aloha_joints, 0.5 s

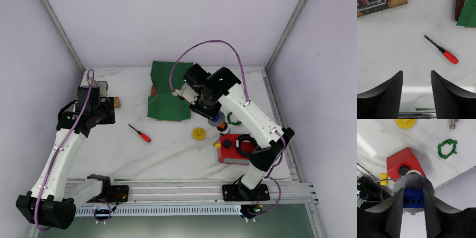R joints 43 97 114 -95 11 -20, 240 -141 282, 28 2 -96, 85 -47 24, 30. L joints -10 59 64 -51 -7 -7, 267 277 238, 70 0 -71, 0 -100 0, 44. Camera -184 -6 960, 51 -1 -86, -1 -100 0
[-0.171, 1.028, 1.115, -0.885, -0.115, -0.123, 0.52, 0.747, 1.688, 1.997, -1.654, 0.185, -0.347, 0.36]

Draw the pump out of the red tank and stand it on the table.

[-0.171, 1.028, 1.115, -0.885, -0.115, -0.123, 0.52, 0.720, 2.010, 2.120, -1.445, -0.398, -0.926, 0.00]
